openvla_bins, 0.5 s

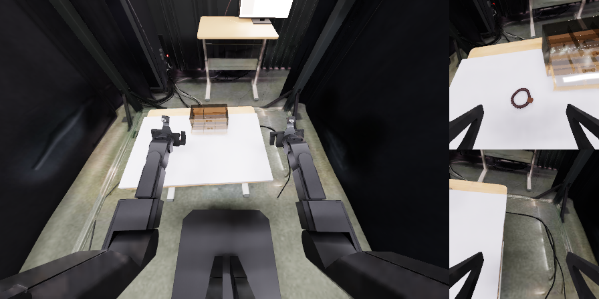R 289 -84 633, 7 -48 88, 99 -8 -13, 99. L -262 -86 635, -10 -46 88, 99 6 14, 99. Base. Camera 660, 1 -51 -86

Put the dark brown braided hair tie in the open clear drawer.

128 128 128 128 128 128 253 128 128 128 128 128 128 252 147 124 128
